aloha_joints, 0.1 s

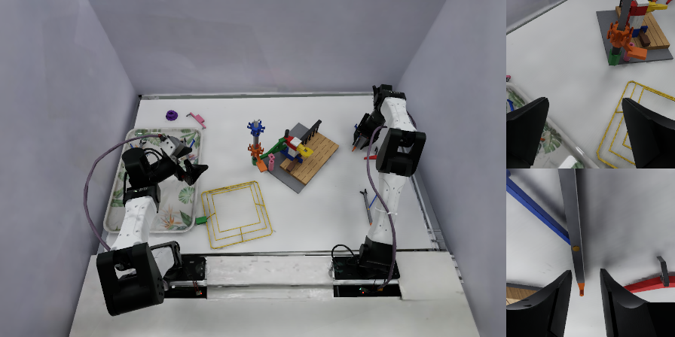R joints -12 147 132 -68 -4 22, 485 -381 20, 12 4 -99, -54 -83 -10, 31. L joints 13 59 29 14 60 15, 305 231 201, 66 -74 -14, -75 -67 1, 82. Camera -173 54 959, 50 0 -87, -1 -100 0
[0.231, 1.038, 0.503, 0.252, 1.056, 0.258, 0.98, -0.213, 2.565, 2.299, -1.182, -0.076, 0.376, 0.38]

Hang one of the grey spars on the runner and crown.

[0.231, 1.038, 0.503, 0.252, 1.056, 0.258, 1.00, -0.206, 2.542, 2.257, -1.126, -0.073, 0.383, 0.37]
